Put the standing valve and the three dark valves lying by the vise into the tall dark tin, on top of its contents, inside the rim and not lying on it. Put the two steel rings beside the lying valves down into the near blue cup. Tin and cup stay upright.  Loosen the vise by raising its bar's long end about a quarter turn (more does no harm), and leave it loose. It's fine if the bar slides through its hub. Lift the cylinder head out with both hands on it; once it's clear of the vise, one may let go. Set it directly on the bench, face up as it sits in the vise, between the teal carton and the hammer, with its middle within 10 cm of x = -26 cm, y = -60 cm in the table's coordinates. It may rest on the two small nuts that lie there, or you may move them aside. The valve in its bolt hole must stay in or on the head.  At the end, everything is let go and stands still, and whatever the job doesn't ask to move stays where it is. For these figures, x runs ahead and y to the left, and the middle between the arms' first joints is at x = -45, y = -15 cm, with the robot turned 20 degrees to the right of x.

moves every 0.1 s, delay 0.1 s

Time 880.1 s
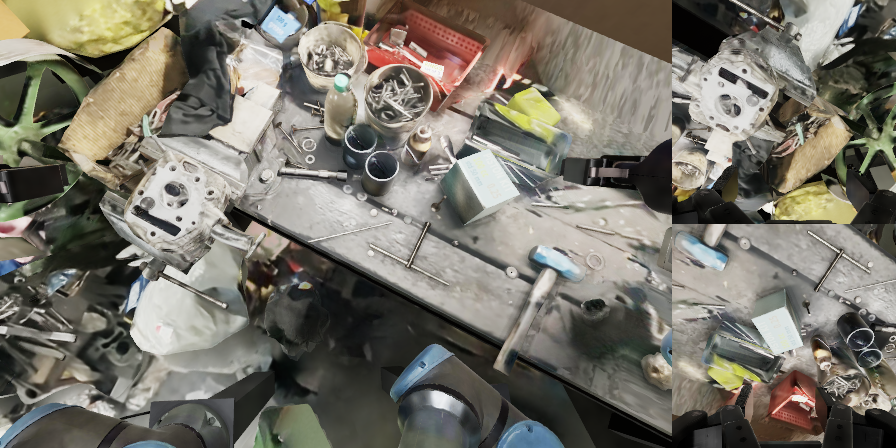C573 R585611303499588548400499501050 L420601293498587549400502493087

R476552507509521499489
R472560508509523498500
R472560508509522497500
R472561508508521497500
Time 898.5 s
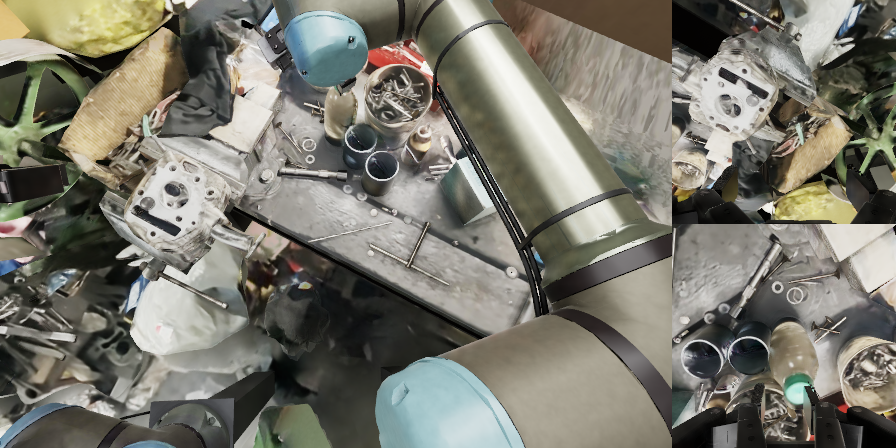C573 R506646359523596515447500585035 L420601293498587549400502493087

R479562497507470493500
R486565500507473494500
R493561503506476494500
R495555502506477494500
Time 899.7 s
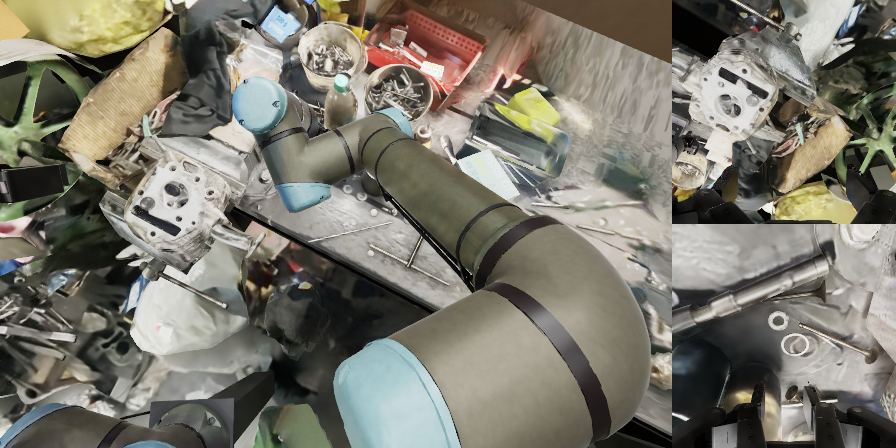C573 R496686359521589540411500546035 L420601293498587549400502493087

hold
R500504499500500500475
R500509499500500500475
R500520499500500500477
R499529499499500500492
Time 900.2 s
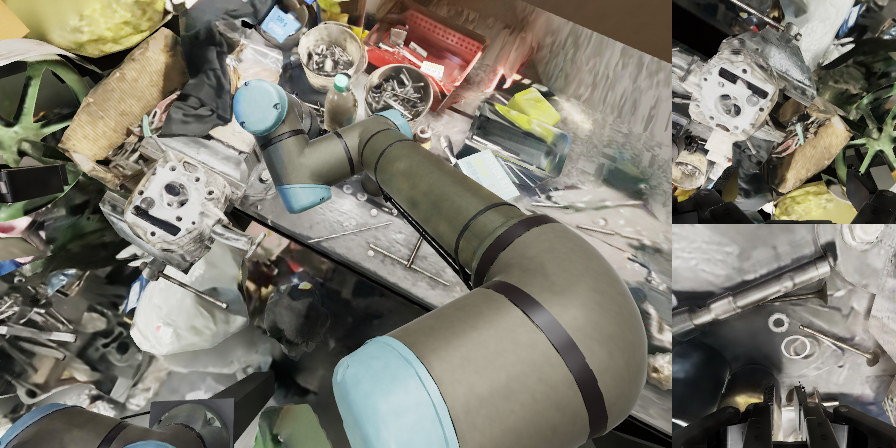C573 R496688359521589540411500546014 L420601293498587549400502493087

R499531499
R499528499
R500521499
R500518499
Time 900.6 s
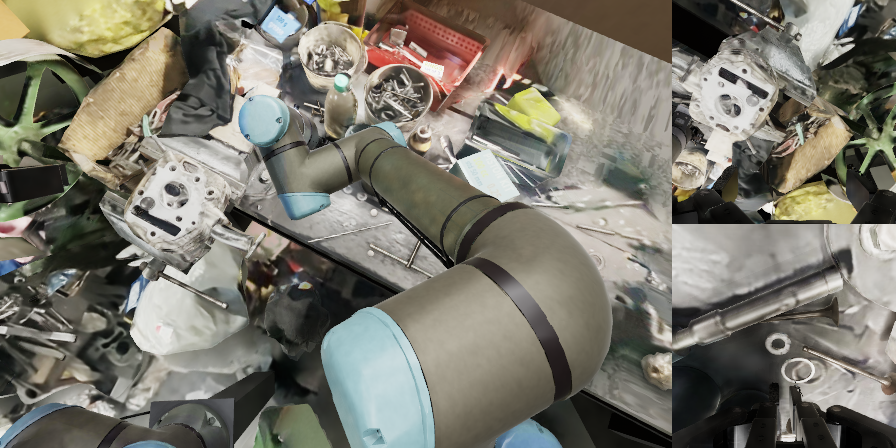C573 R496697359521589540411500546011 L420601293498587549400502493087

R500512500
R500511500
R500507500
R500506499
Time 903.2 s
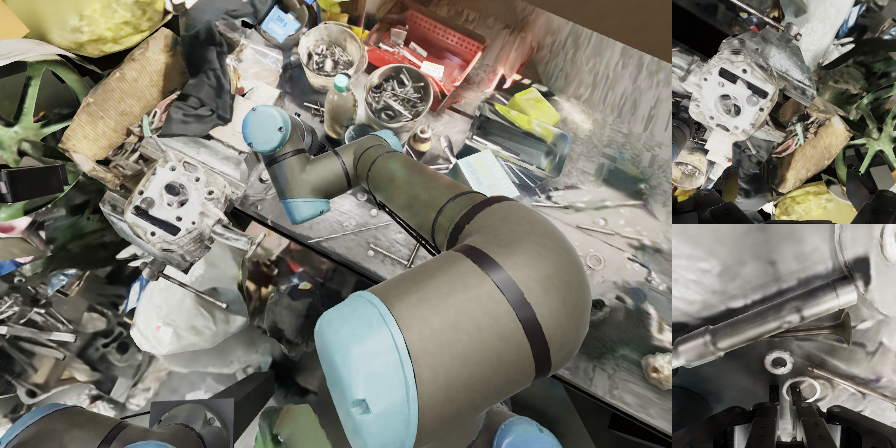C573 R496702358521590539411501546011 L420601293498587549400502493087

R499497502
R500498501501501500489
R500498501501501501489
R500498501501501501490
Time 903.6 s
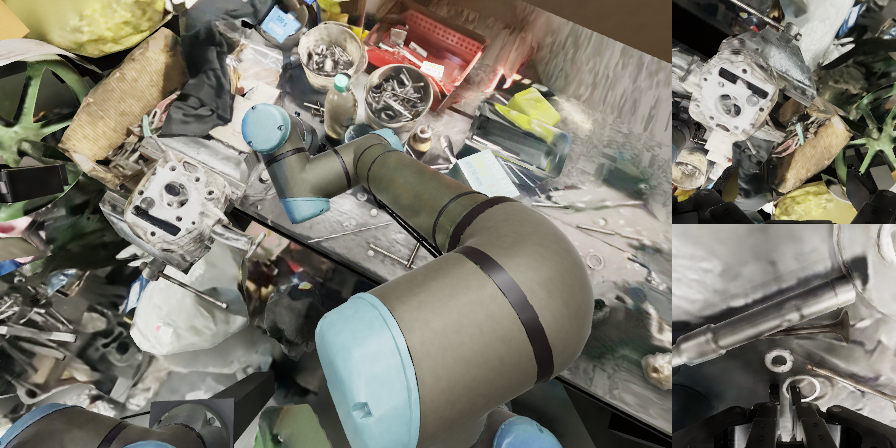C573 R496702358521589539411501546005 L420601293498587549400502493087

hold
R500497501
R500497501
R500497501
R500497501
R500497501
R500498501
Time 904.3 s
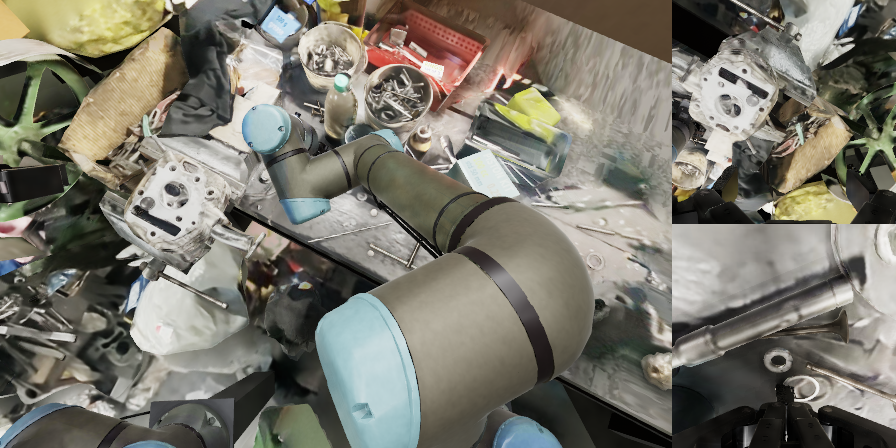C573 R496702358521589540411500546000 L420601293498587549400502493087

hold
hold
hold
R500500500500501500514
R500500500500501500511
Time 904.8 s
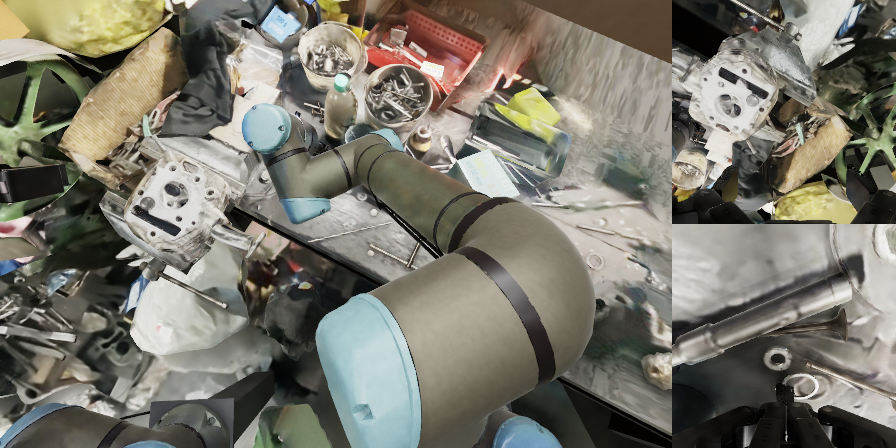C573 R496702358521589540412500547000 L420601293498587549400502493087

R500500500500501500510
hold
hold
hold
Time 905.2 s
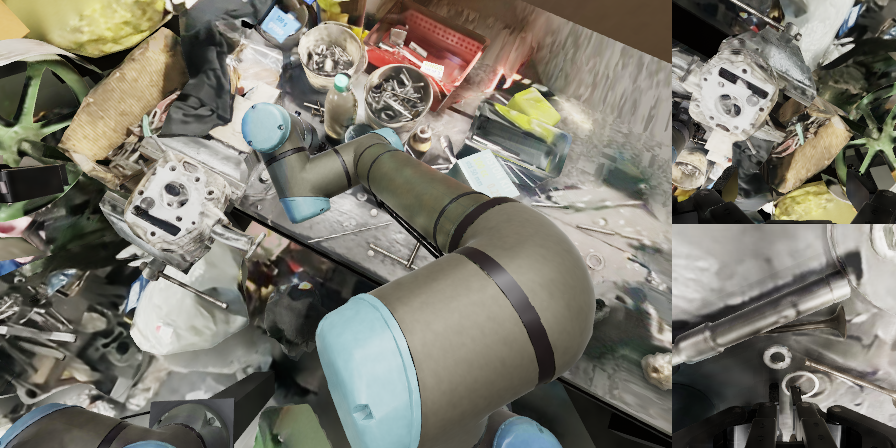C573 R496701359521589540412499548011 L420601293498587549400502493087

R499502500
R499503500500499500500
R499504500
R499505499500498499500
R499505499
R499504498
R500503499
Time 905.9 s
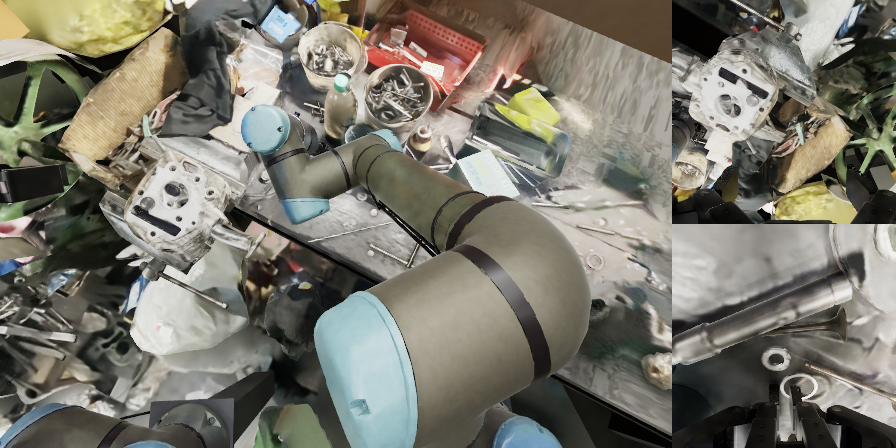C573 R496702359521589540411500546011 L420601293498587549400502493087

R500502499
R500502499
R500502499
R500502499
R500502499
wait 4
R500500500500500501488
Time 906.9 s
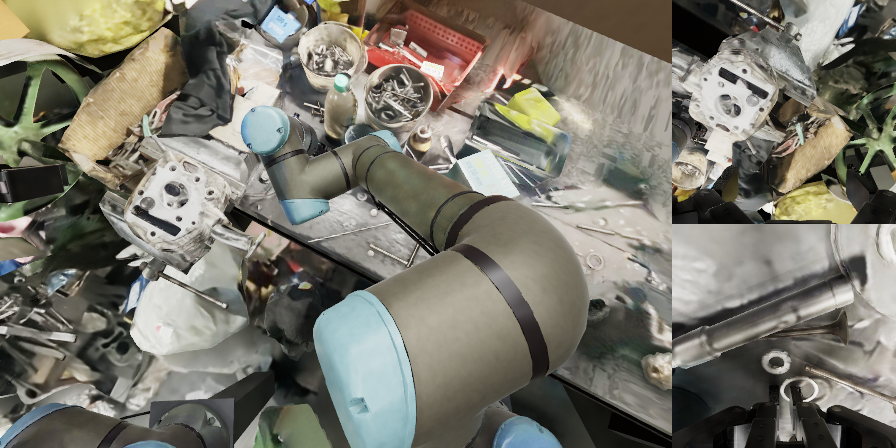C573 R496703359521589540411500546011 L420601293498587549400502493087

R500500500500501501488
R500500500500501501489
hold
hold
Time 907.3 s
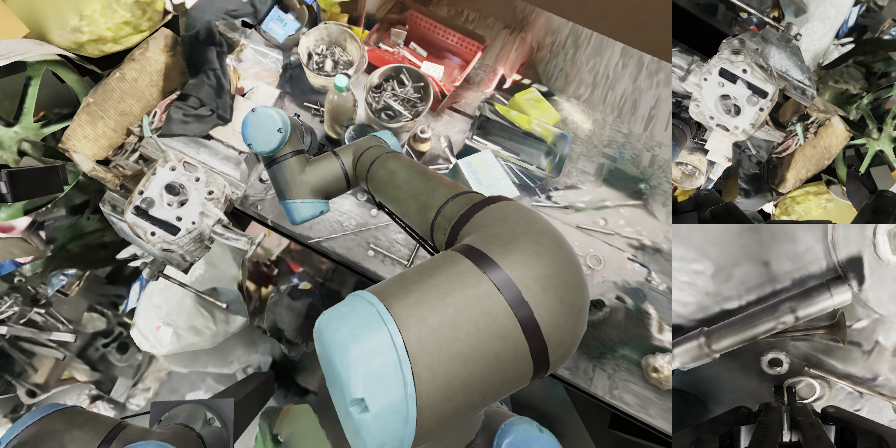C573 R496703359521589540412499547003 L420601293498587549400502493087

hold
R501495500
R501490500
R501481500
R500474501
R501463499500499500497
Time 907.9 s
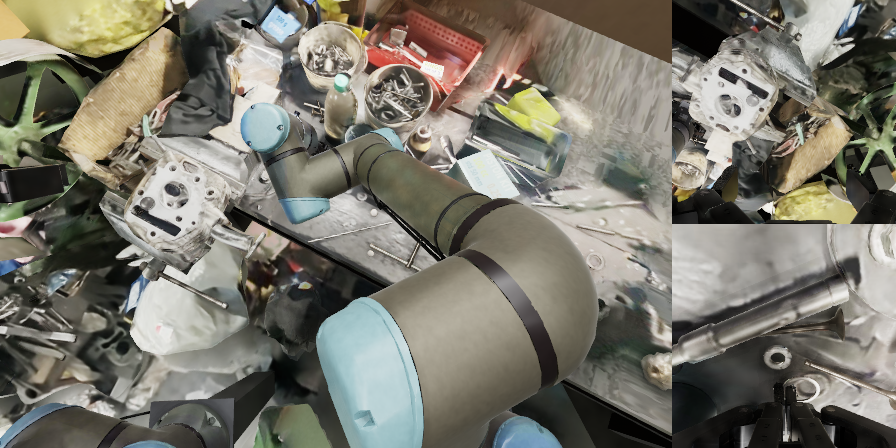C573 R496699358521589540412500547003 L420601293498587549400502493087

R503455496499497501497
R511449485495488503497
R519448475491481504497
R527445471487475504497
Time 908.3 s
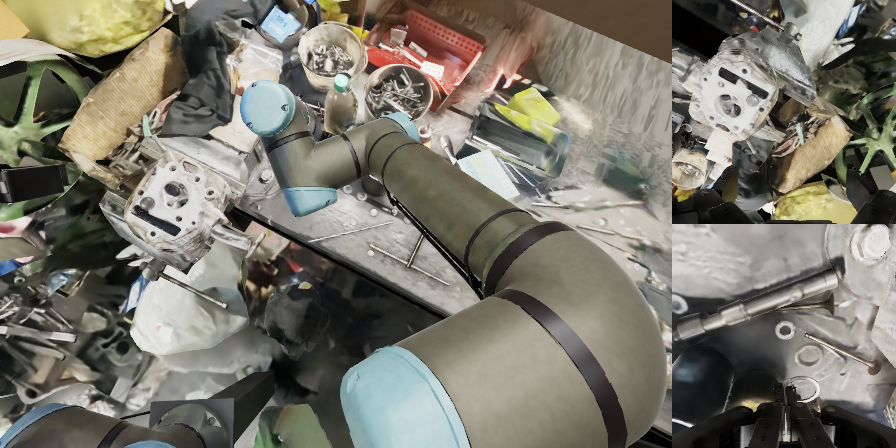C573 R498684355516591538408500539003 L420601293498587549400502493087

R529441474486474503497
R535443478486473502497
R538446478487473502497
R546472481486472500497
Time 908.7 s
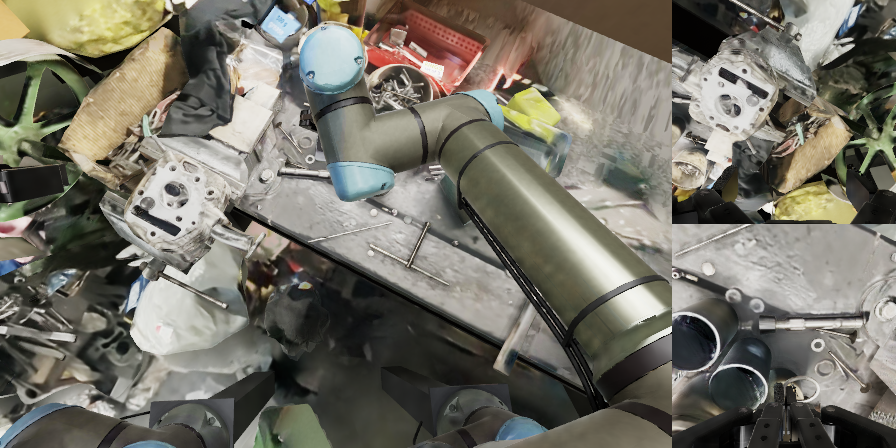C573 R509665345502597523400501507003 L420601293498587549400502493087

R551494482486471498497
R548520487487474497497
R541528489488477497497
R529529494492485498497
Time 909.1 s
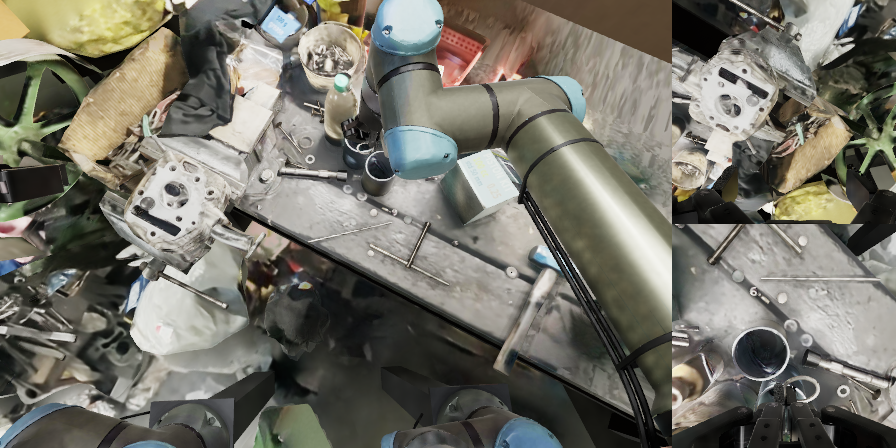C573 R526664339499600506404501472003 L420601293498587549400502493087

R523525495495490499497
R513517498498497500497
R507513499
R502506501
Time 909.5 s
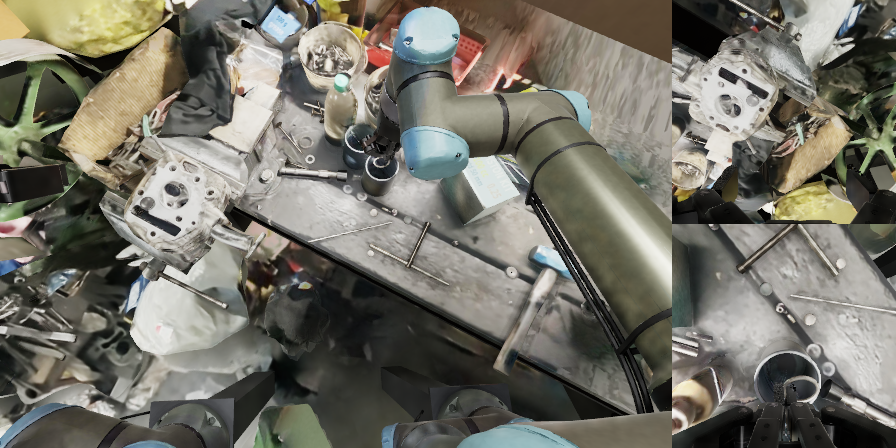C573 R533673337500600499408500461003 L420601293498587549400502493087

R501502500
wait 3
R501505501
R501512502
R501524502
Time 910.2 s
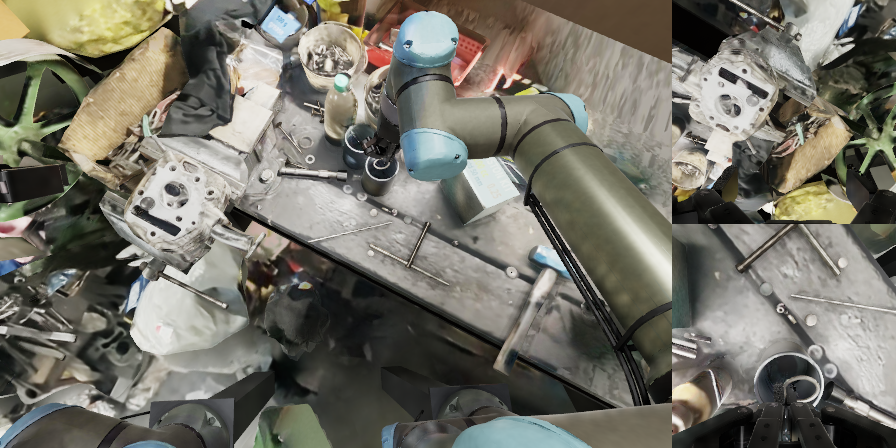C573 R533675337500600499408500461003 L420601293498587549400502493087

R500532501
R500531500
R500525500
R500517500
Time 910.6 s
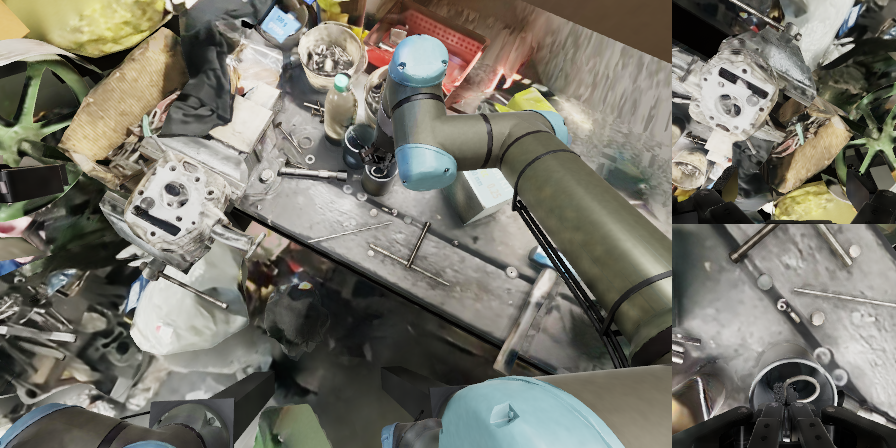C573 R533685337500600499408500461003 L420601293498587549400502493087

R500514500
R500508500500501500514
R500504500500501500506
R500501500500501500506
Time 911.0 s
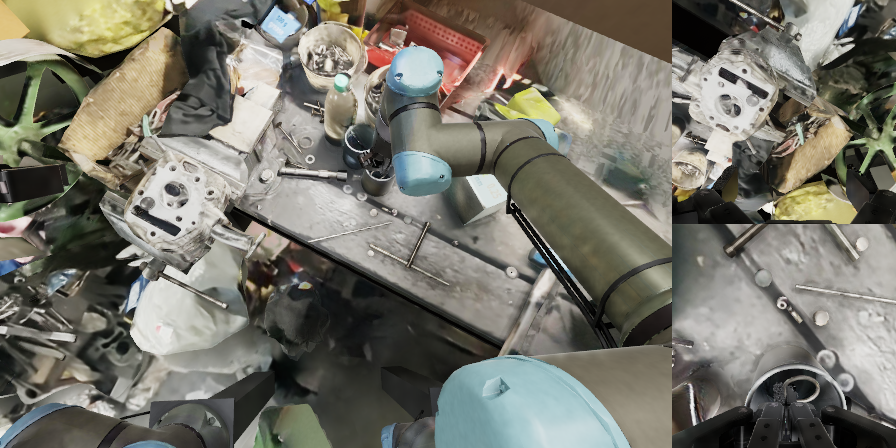C573 R533689337500600499408500462009 L420601293498587549400502493087

R500500500500500500495
hold
hold
hold
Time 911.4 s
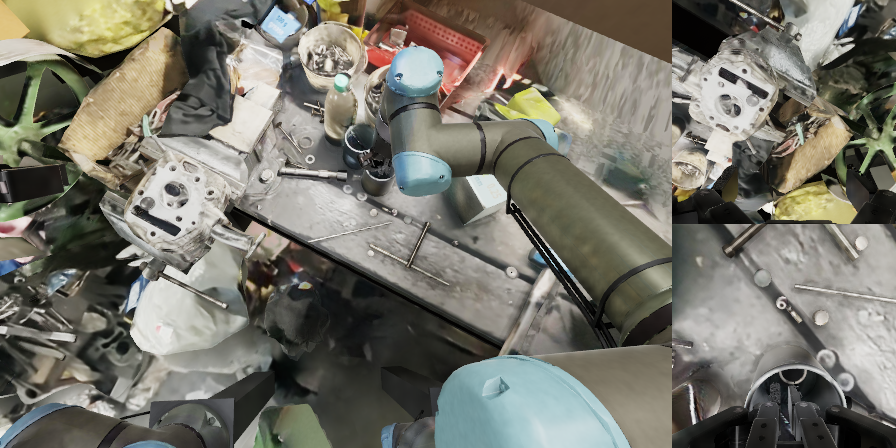C573 R533689337500600499407500462009 L420601293498587549400502493087

R500494500
R500488500
R499472501
R499460501
R477459506506499502500
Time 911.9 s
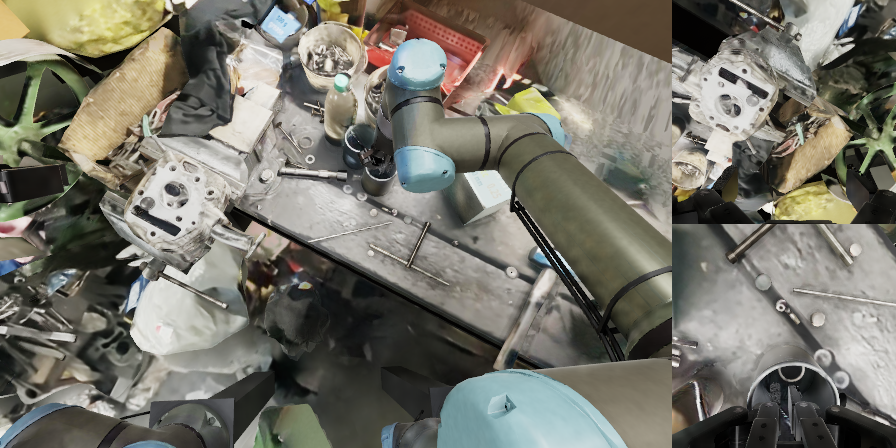C573 R533684337500600499407500462009 L420601293498587549400502493087

R456467511511498504500
R435483517517496507526
R432492520519495509526
R429505522522494510525
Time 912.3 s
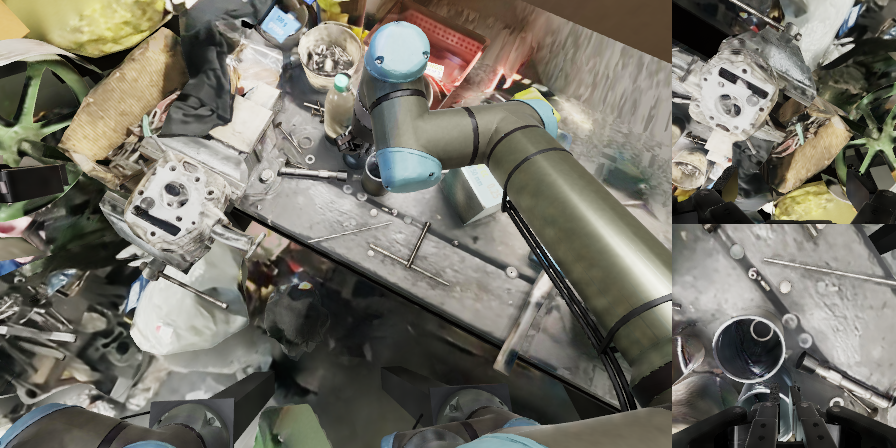C573 R518673341494599513409500459016 L420601293498587549400502493087

R430511522522494511512
R438517522516496508500
R446518523509498505500
R462520521503499501500
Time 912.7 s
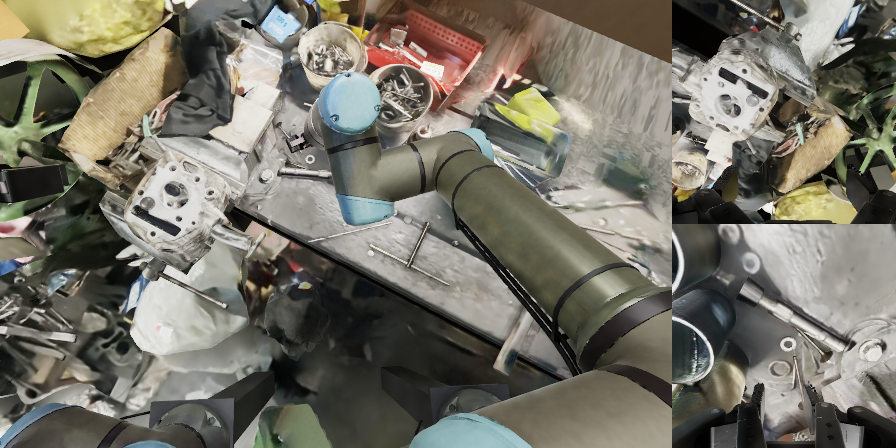C573 R494677349481592536411500453035 L420601293498587549400502493087

R474521518
R488519511
R493514507
R498507503
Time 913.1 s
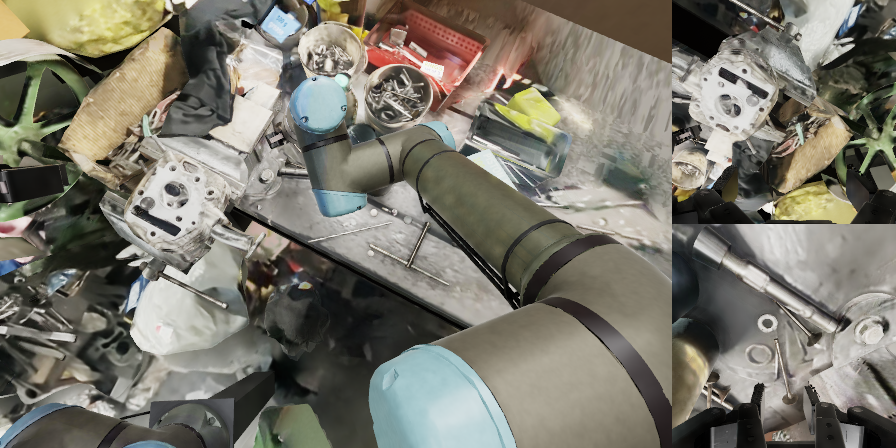C573 R485684355481591537412501453035 L420601293498587549400502493087

R499502502
hold
hold
hold
R499504502500500500488
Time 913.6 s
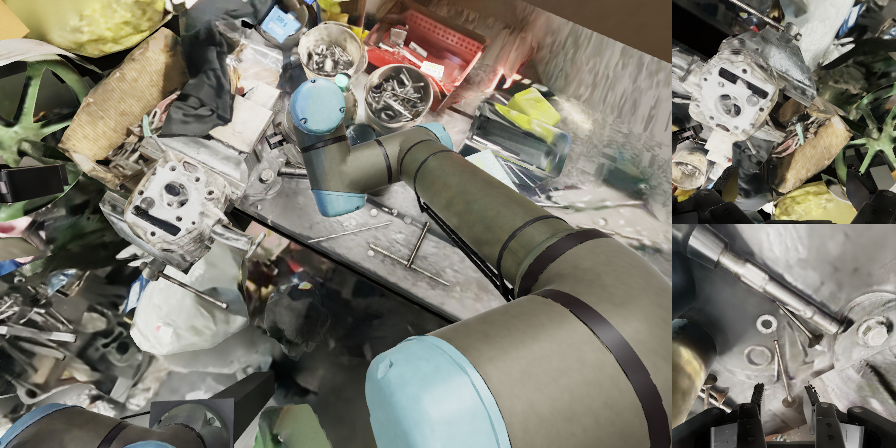C573 R485686356481591537412501453035 L420601293498587549400502493087

R498509503501500501488
R496521507501500501488
R495529509
R495531509
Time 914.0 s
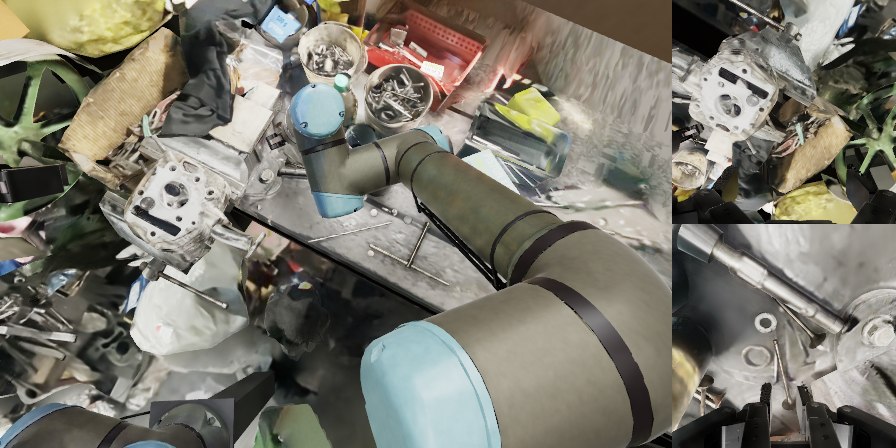C573 R484690357480590538412500453023 L420601293498587549400502493087

R496525508
R496519505
R497517505
R497513504
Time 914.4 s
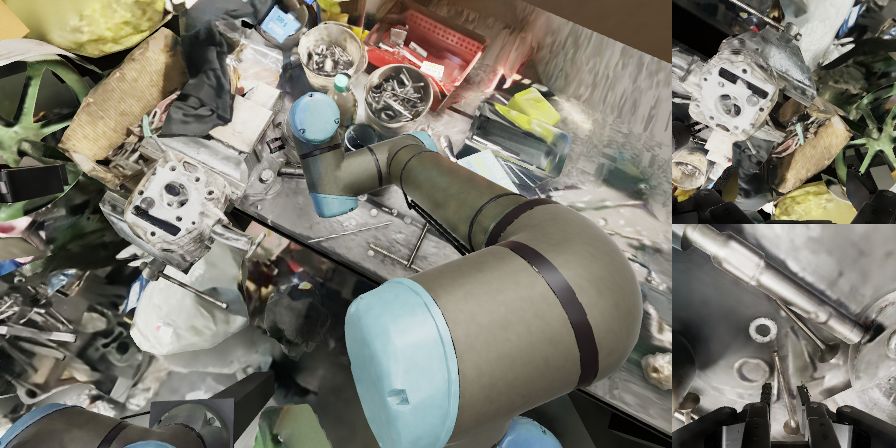C573 R482699360480590538412500453023 L420601293498587549400502493087

R498511503
R499506502
R499503500
R499500500500500500477
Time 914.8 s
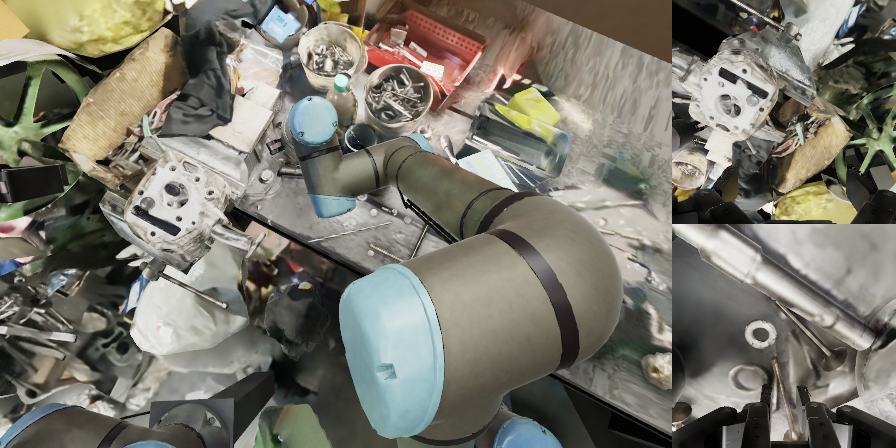C573 R482702361480590538412500453023 L420601293498587549400502493087

R500500500500501500477
R500500500500501500478
R500500500500500500493
R499500500500500500495
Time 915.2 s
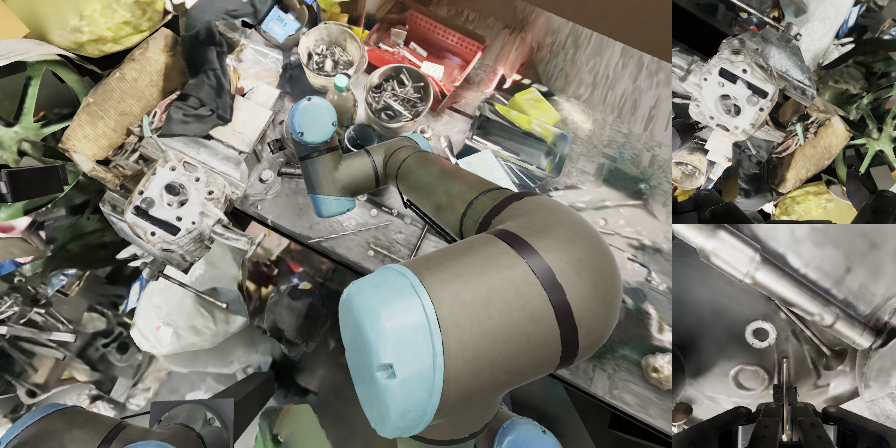C573 R482702361480590538411500454005 L420601293498587549400502493087

R499500500500500500495
R500500500500500500495
hold
hold
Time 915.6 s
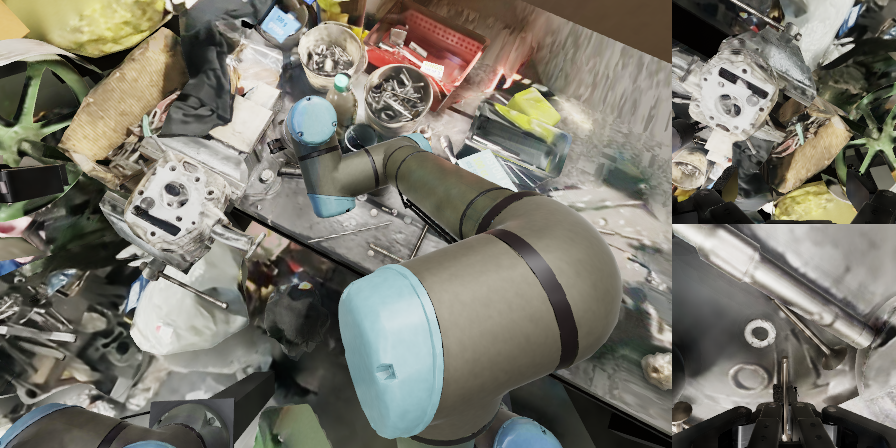C573 R482702361480590538412500453005 L420601293498587549400502493087

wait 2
R501496498
R502491497
R503481494
R504475493
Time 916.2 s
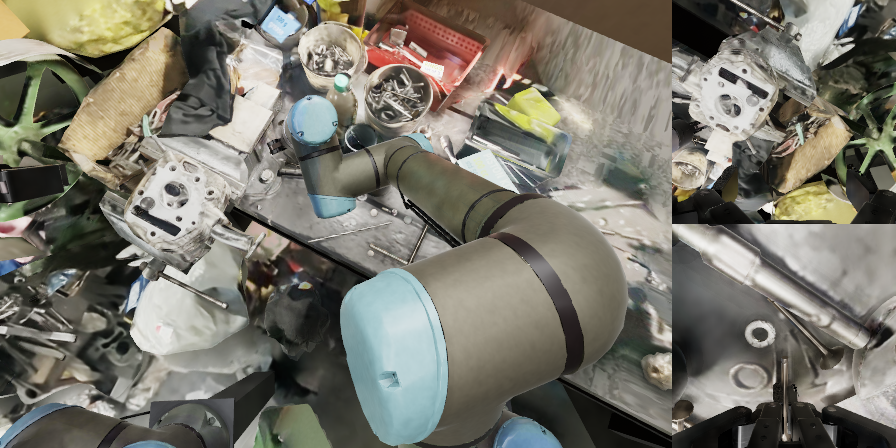C573 R482700360480590538412500453005 L420601293498587549400502493087

R507463488
R510456486
R516445482500499500495
R520440480500497500495
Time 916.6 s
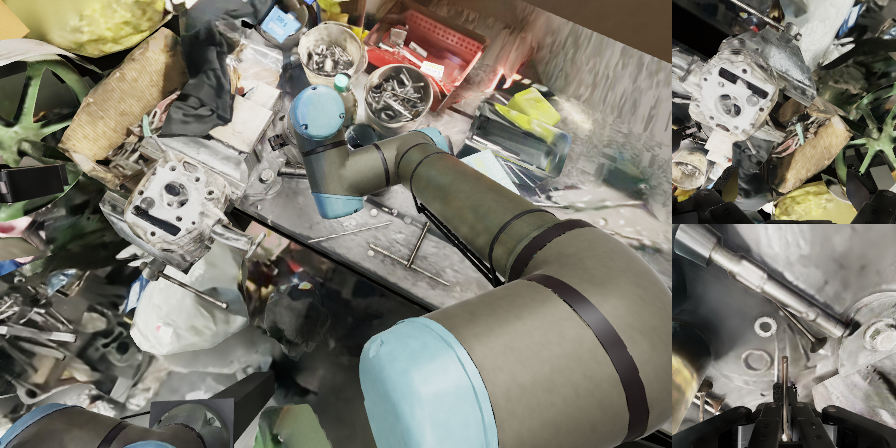C573 R485687356480591538412500453005 L420601293498587549400502493087

R524435478500496501495
R525434478500496501495
R530435483501496500495
R535436487501496500495
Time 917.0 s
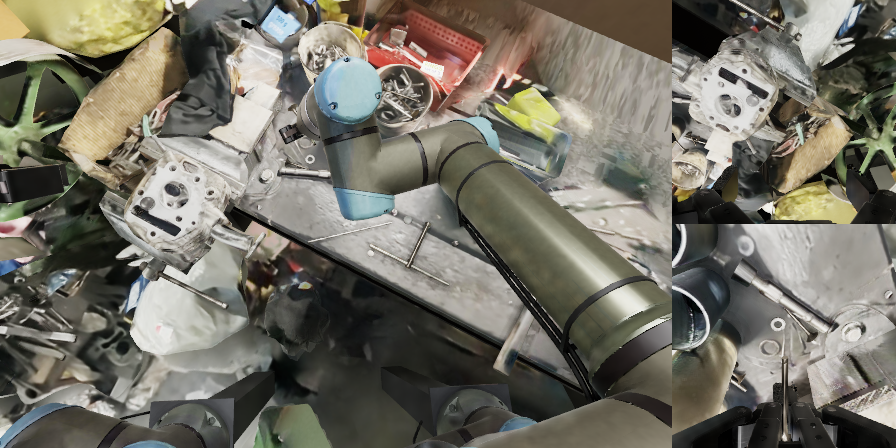C573 R493665348478590536414499449005 L420601293498587549400502493087

R544445501500492500495
R550451513500489500495
R556469530500487500495
R558481537501487500495
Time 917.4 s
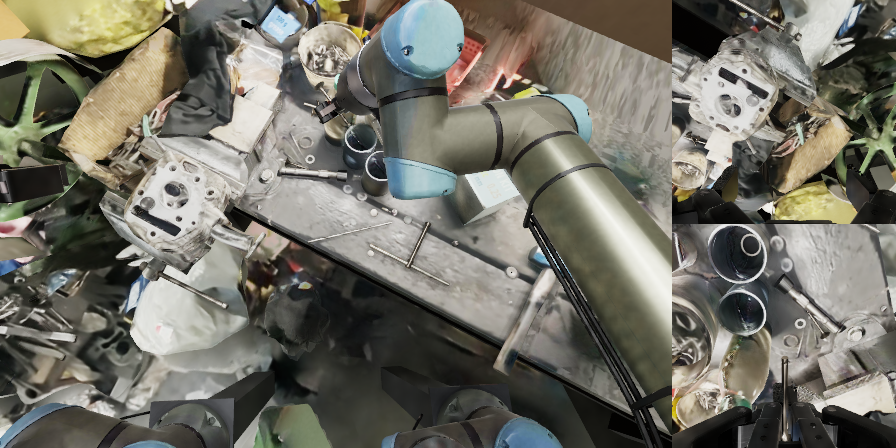C573 R509646349474591534420500440005 L420601293498587549400502493087

R559502542500490500495
R558513540500492500495
R552529534500496500495
R548536529
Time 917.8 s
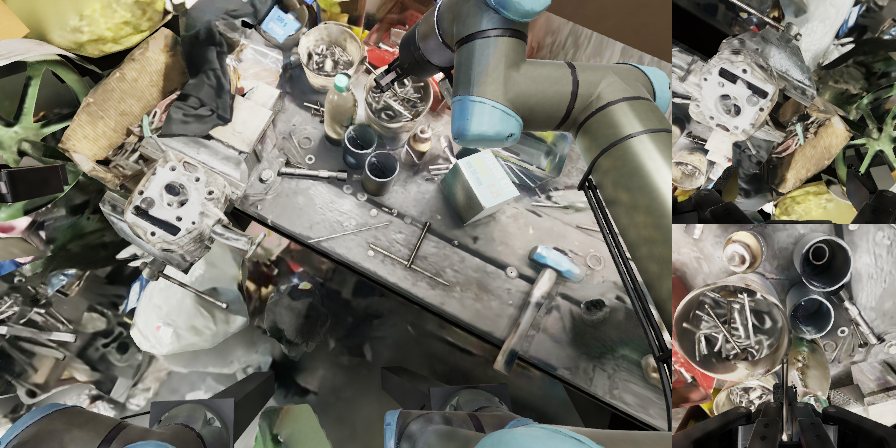C573 R530646363470590531428500431005 L420601293498587549400502493087

R537540521
R530538517
R516534509
R509532505
